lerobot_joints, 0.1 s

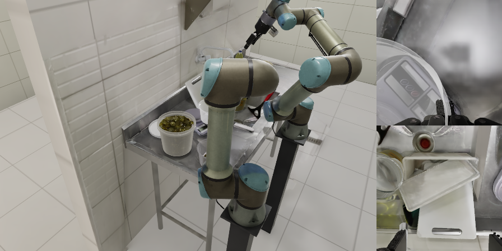R joints 45 -127 110 -96 -72 -41, 371 -396 418, 47 -2 -88, 1 100 -2, 88. L joints 32 -85 116 -131 -90 -87, 384 -34 136, 8 -14 -99, -49 86 -16, 4. Camera -193 1052 951, 45 -67 -58, -83 -56 0
{"right_j1.pos": 44.7, "right_j2.pos": -127.0, "right_j3.pos": 110.3, "right_j4.pos": -95.6, "right_j5.pos": -71.6, "right_j6.pos": -40.7, "right_grip.pos": 100, "left_j1.pos": 32.2, "left_j2.pos": -85.0, "left_j3.pos": 116.5, "left_j4.pos": -131.3, "left_j5.pos": -90.3, "left_j6.pos": -87.3, "left_grip.pos": 5}

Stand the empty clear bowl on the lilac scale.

{"right_j1.pos": 44.7, "right_j2.pos": -127.0, "right_j3.pos": 110.3, "right_j4.pos": -95.6, "right_j5.pos": -71.6, "right_j6.pos": -40.7, "right_grip.pos": 100, "left_j1.pos": 38.6, "left_j2.pos": -77.0, "left_j3.pos": 107.1, "left_j4.pos": -129.8, "left_j5.pos": -91.4, "left_j6.pos": -81.0, "left_grip.pos": 0}
